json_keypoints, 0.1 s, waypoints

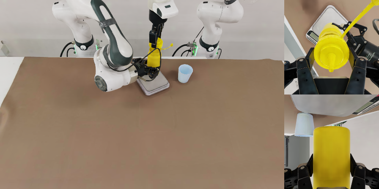R 334 24 145, -66 67 -35, -72 -70 1, 64. L 339 21 293, -1 0 -100, 94 -35 -1, 62. Camera 1063 -51 882, -59 1 -81, 1 100 1
{"right": {"points": [412.7, -56.1, 187.6, 364.1, 53.3, 144.8, 303.9, -5.5, 145.6]}, "left": {"points": [339.4, 21.7, 412.9, 377.2, 6.8, 292.7, 300.1, 36.0, 293.1]}}

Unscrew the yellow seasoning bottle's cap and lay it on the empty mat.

{"right": {"points": [412.2, -56.4, 177.2, 349.4, 39.3, 135.0, 318.1, 8.8, 135.0]}, "left": {"points": [338.7, 22.6, 413.5, 358.4, 15.0, 293.6, 319.2, 29.3, 293.5]}}
